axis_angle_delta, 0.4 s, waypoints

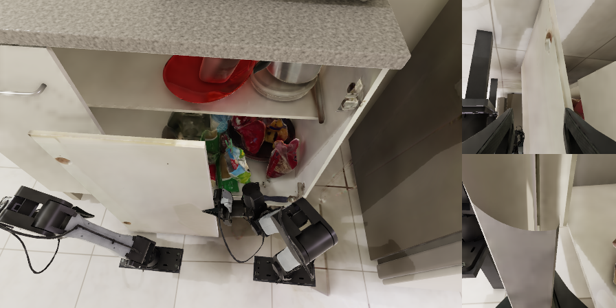R 162 55 144, -3 98 -21, 100 2 -5, 13. L 92 474 78, 21 -68 -70, 96 28 2, 44. Camera -129 -43 1022, 51 3 -86, 9 -100 2

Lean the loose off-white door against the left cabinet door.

right position: 0.3 4.1 3.2; rotation: 0.57 -0.82 0.03 4.4; gripper: 0.0
left position: -9.9 1.0 0.0; rotation: -0.02 0.04 1.00 20.9; gripper: 4.5
